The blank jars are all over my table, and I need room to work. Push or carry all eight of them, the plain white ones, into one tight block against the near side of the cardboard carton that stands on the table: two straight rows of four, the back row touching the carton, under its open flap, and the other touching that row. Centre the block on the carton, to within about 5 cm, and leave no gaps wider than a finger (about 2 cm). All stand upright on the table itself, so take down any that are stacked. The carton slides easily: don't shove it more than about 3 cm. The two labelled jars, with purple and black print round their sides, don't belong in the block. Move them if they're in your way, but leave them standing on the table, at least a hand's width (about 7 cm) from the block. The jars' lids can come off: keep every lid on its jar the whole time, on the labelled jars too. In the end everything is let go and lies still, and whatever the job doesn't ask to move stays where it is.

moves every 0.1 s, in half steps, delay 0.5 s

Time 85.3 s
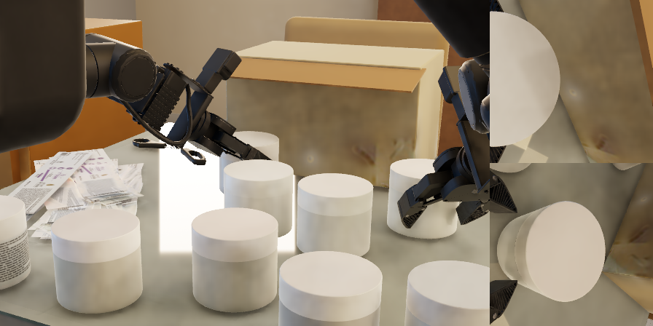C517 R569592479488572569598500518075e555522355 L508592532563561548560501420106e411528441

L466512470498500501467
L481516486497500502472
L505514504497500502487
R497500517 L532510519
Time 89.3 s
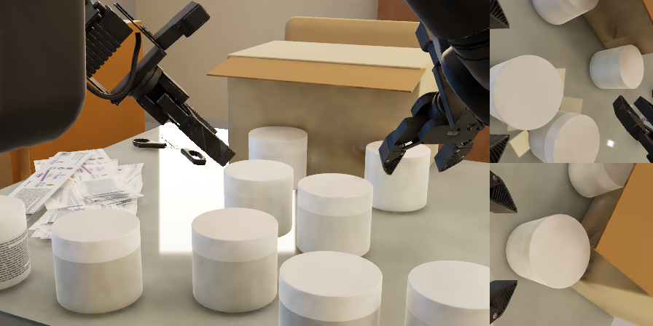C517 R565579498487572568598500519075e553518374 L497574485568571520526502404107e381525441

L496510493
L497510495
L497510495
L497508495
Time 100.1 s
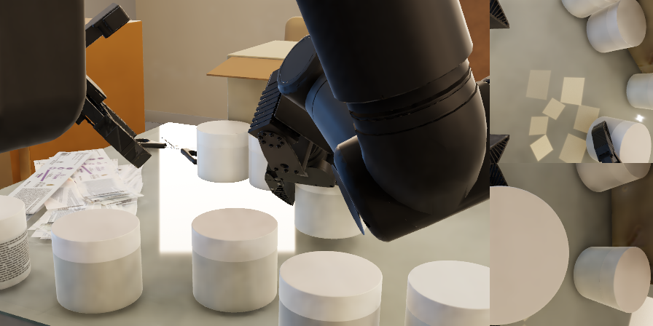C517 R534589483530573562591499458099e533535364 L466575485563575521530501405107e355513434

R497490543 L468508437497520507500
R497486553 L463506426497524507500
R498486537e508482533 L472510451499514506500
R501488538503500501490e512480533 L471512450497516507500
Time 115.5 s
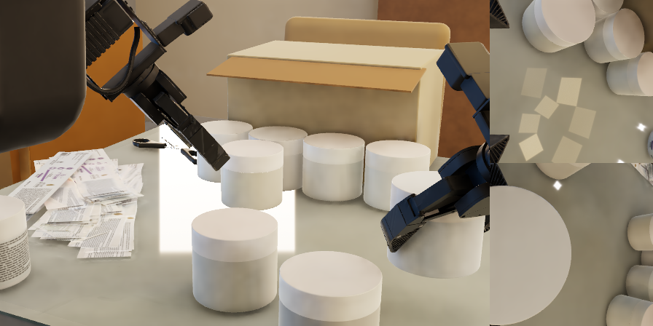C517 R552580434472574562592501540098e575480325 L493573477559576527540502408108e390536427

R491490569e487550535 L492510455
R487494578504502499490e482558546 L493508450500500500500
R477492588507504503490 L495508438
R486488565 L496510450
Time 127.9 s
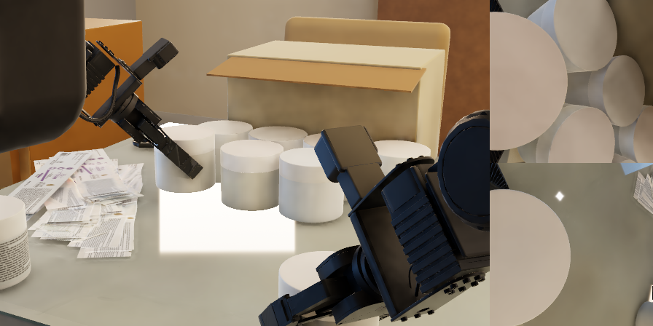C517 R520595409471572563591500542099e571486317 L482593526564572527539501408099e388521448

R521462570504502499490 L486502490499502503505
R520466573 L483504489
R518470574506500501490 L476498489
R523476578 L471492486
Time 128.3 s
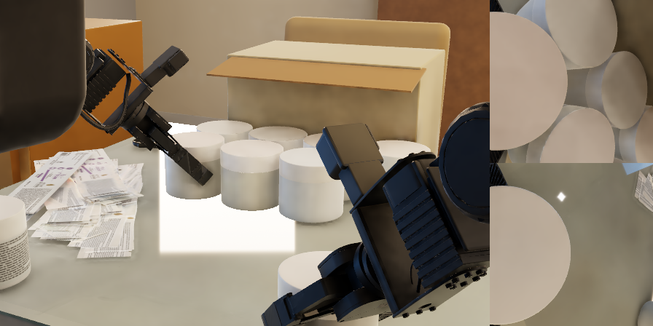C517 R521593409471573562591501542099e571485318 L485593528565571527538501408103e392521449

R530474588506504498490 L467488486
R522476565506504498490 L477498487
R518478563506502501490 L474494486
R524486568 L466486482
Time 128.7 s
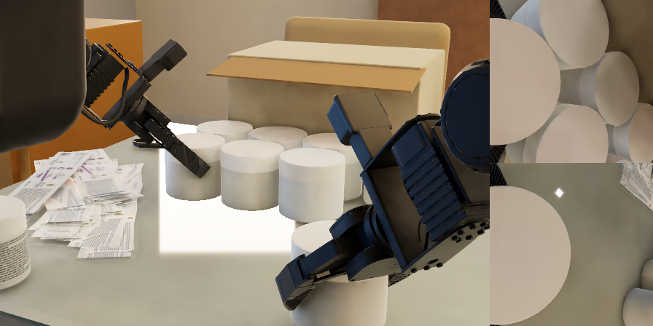C517 R525589421471574561591501541099e572488320 L483590526565571527537501407108e388521448

R531478585506502498490 L458480485
R522478565506502498490 L471492488
R520480566507502500490 L472492490497498502500
R524486573 L467484486
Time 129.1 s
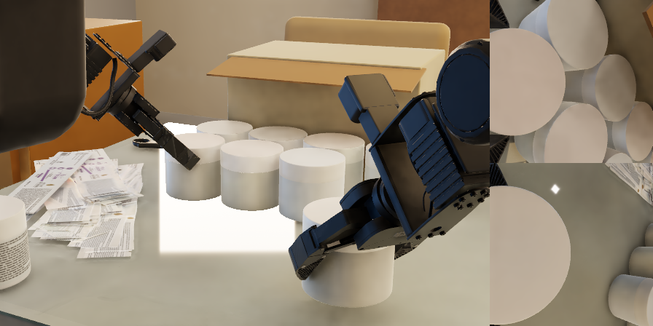C517 R529588430472574562592501540099e571493323 L480587525565571527537501407108e383520448

R529482584 L459478489499496503500
R519482562 L470490491
R519484562504502499490e486532533 L472492490498496504500
R524490568e484538544 L464486490497494502500
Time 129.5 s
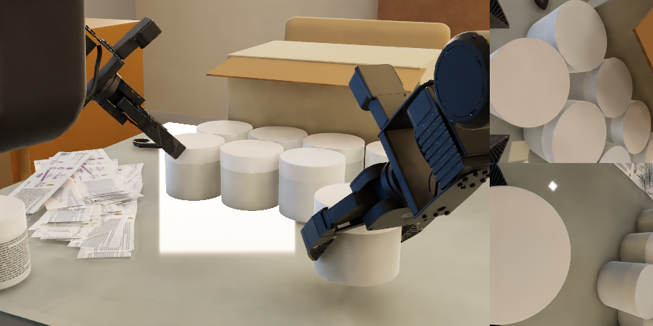C517 R533587441473573562592501539099e569500328 L475582523565571527538500407108e377518446

R529484587504504499490 L458478492
R523480564504504499490 L468492492
R519484562 L469492494499496503500e483502485
R524492568 L463488491498494504500e479500483
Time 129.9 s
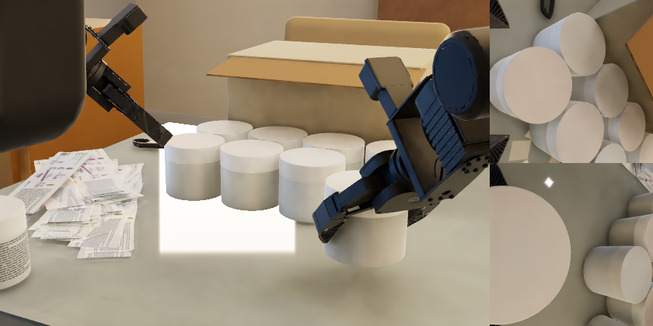C517 R538587454473573562592501539099e567507336 L468576522564571529540501409108e371516445

R528490582504502499490 L457482493498492501500
R519486562506502498490 L469492494
R518488555 L473500492
R518492555503502501490 L474500491498496504500
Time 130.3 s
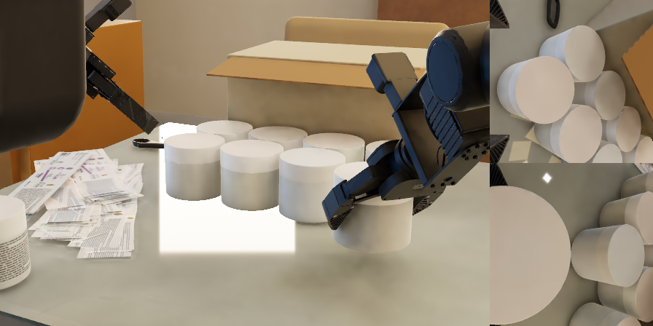C517 R541587464474573563593501537099e565512344 L463571521564571530542501409108e366514443

R518488560 L471498496498496504500
R514486553 L478500493
R513488544 L479502494497498502500
R508486533 L486506493
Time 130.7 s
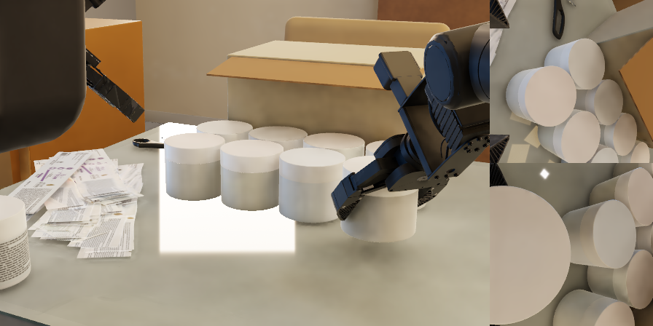C517 R546589474475573563593500537099e563515353 L458567520563570532545501411108e362513441

R507484529 L487508494
R506486527 L487508494
R507486529 L488508496499498503500
R506486527 L489508495
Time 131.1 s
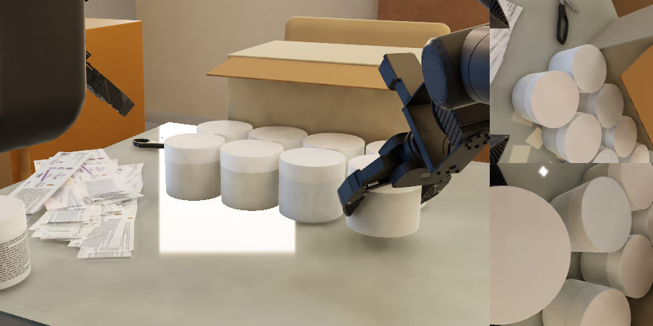C517 R548589482475573563593501536099e561516360 L454564520562571533547501412108e360512440

R505486526 L488508493
R506484527 L487508494
R506484523 L489510495
R502484518 L494512494
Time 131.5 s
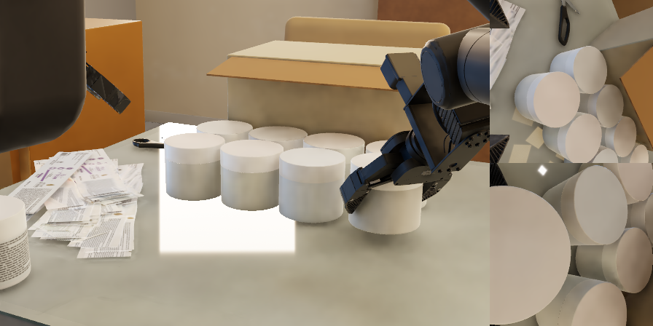C517 R550590486475573563593501536099e560516364 L453563520562571534548501412108e359511439

R500484514 L494512494
R501484512 L494512494
R502484513 L495510496
R502484513 L496506498
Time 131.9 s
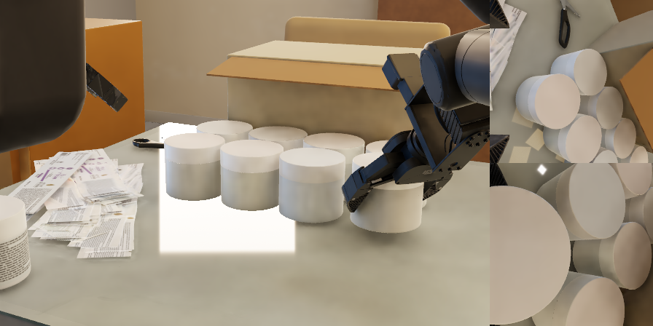C517 R551590488476573563593500536099e559516366 L452563520561571535548501412108e358511439

R501486509 L499504498
R501492504
R499494503
hold
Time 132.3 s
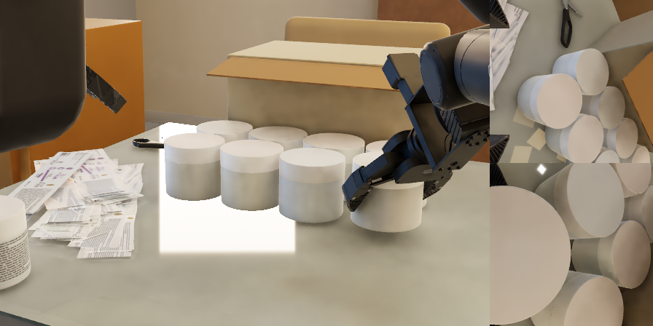C517 R551590488475573564593500536099e559516366 L452563520561571534548501412108e358511439

hold
hold
hold
hold
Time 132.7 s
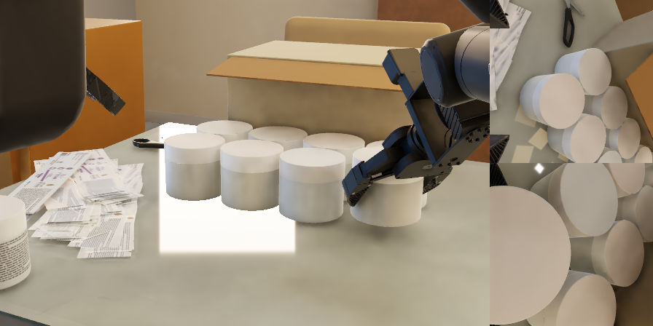C517 R551589489475572564593500536099e559516367 L451564519561572534548501412108e358511439

R497518517
R493536533
R485540534
R485530532
R493516519500502500514
R496508505500502500510
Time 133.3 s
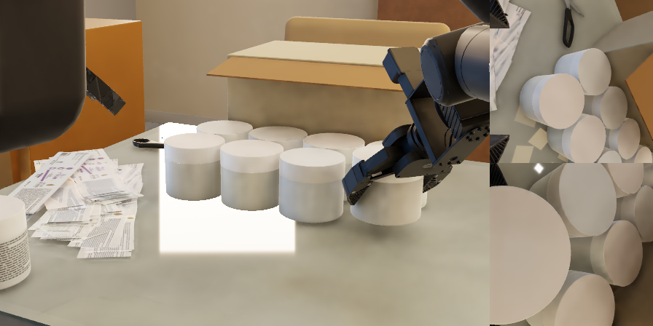C517 R551590492476572565593499536099e557516369 L451564519561572534548501412108e358511439

R503492483500500500509
R509486463497500499505
R525466433
R527448415
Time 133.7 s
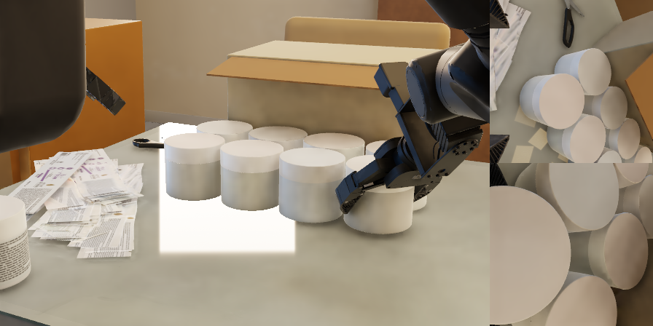C517 R549594498476571566594499535101e555517373 L451564519561572534548501412108e358511439

R541436410494506499500
R544436411496512501500
R550438413497514499500
R554446411496516498500
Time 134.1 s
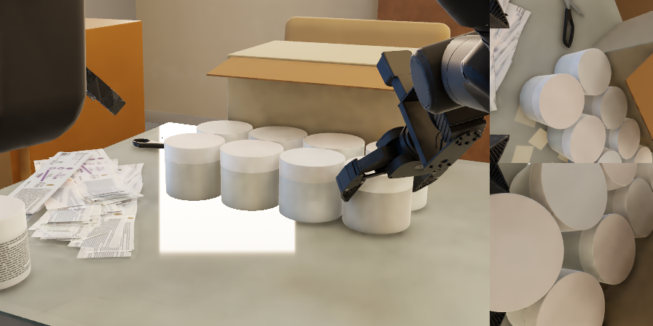C517 R551585491476571567594499535108e559514366 L451564519561572534548501412108e358511439

R543464428494514499500
R530482444494510499500
R513504465496506501500
R506516479
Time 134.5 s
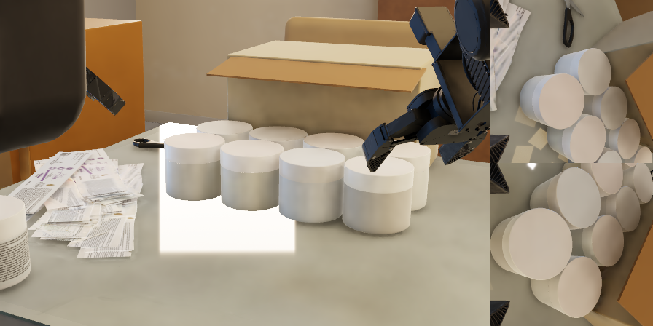C517 R559570478480570568596500529108e567509352 L451564519561572534548501412108e358511439

R498520487
R498516489
R498516489
R501516490
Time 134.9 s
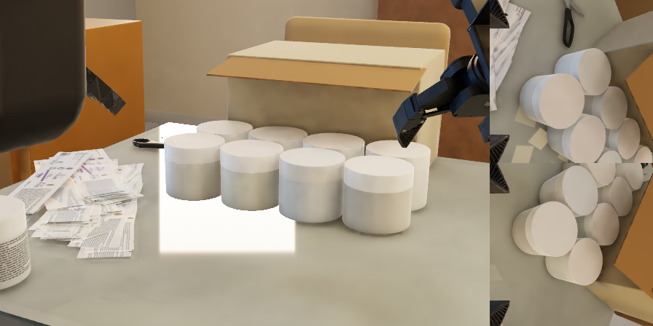C517 R566562468486570570598499521108e571503342 L451564519561572534548501412108e358511439

R500514493
R501510494
R499506496
R501504497
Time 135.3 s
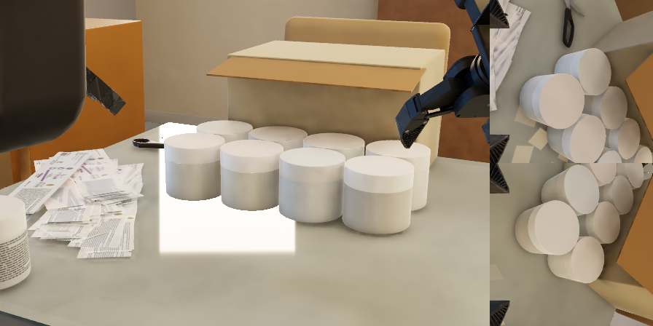C517 R566562468486571569598499521108e571503341 L451564519561572534548501412108e358511439

hold
hold
hold
hold
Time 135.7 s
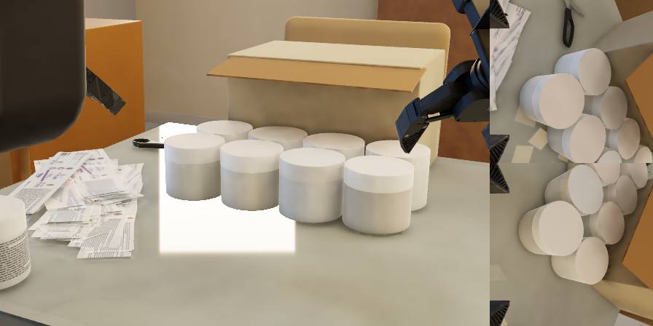C517 R566564467486572568598500521108e571503341 L451564519561572534548501412108e358511439

hold
hold
hold
hold
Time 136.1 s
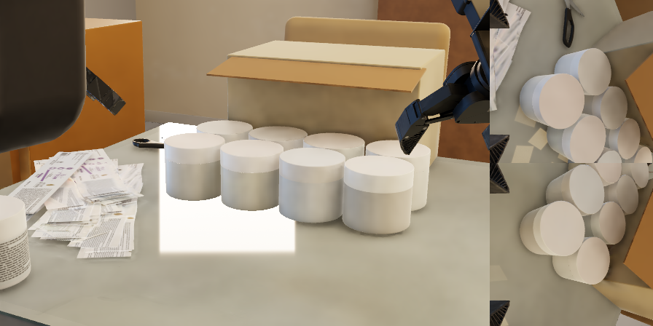C517 R566564467486572568598500521108e571503341 L451564519561572534548501412108e358511439

hold
hold
hold
hold
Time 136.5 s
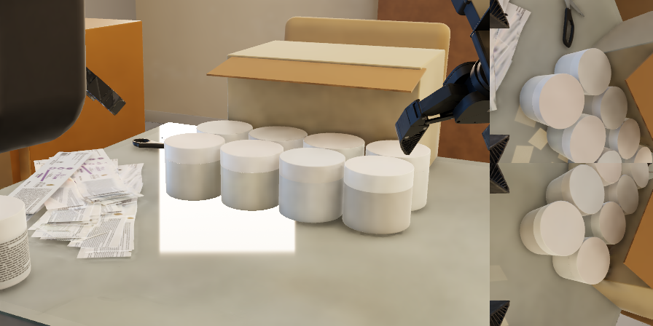C517 R566564467486572568598500521108e571503341 L451564519561572534548501412108e358511439

hold
hold
hold
hold
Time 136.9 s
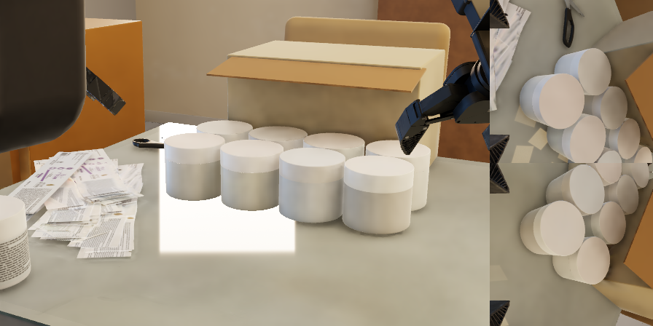C517 R566564467486572568598500521108e571503341 L451564519561572534548501412108e358511439

done
